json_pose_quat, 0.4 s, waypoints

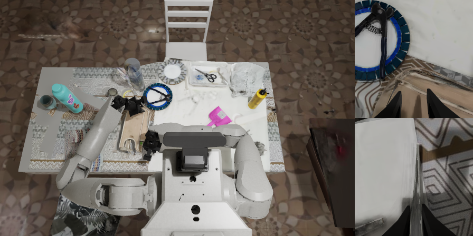R 263 194 15, -31 8 -95, 25 97 -1, 13. L 502 257 122, 17 -52 -84, -96 -28 -2, 30. Camera -15 51 1409, 34 0 -94, 1 -100 1
{"right": {"position": [0.263, 0.194, 0.015], "rotation": [0.163, -0.127, -0.978, -0.018], "gripper": 0.013}, "left": {"position": [0.502, 0.257, 0.122], "rotation": [0.162, 0.766, -0.576, 0.236], "gripper": 0.030}}

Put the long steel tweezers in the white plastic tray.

{"right": {"position": [0.260, 0.195, 0.043], "rotation": [0.160, -0.129, -0.978, -0.020], "gripper": 0.000}, "left": {"position": [0.503, 0.256, 0.122], "rotation": [0.161, 0.767, -0.576, 0.232], "gripper": 0.031}}
